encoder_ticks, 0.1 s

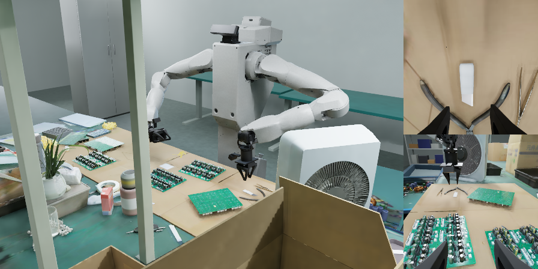R joints -19 -69 58 99 -60 32 54, 412 -200 161, 8 100 0, 100 -8 1, 43. L joints 35 76 -70 -121 -17 43 65, 367 328 80, 2 9 -100, -100 9 -1, 38. Camera 1692 1201 876, -70 -62 -34, -66 75 0
1835,1261,2706,3176,1370,2407,2662,43,2451,2911,1248,668,1857,2539,2789,38

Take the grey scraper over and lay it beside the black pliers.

1835,1261,2706,3176,1370,2407,2662,45,2422,2916,1292,657,1850,2539,2803,38
